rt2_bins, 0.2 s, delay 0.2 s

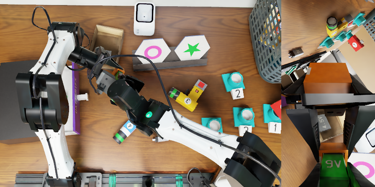R 326 90 180, 77 33 -55, 64 -51 58, 27. L 361 102 156, -19 -84 -51, 63 -51 59, 38. Camera 26 34 900, 33 -2 -94, 0 -100 2

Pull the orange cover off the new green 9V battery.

0 125 129 134 129 127 130 255 129 129 126 130 127 129 255
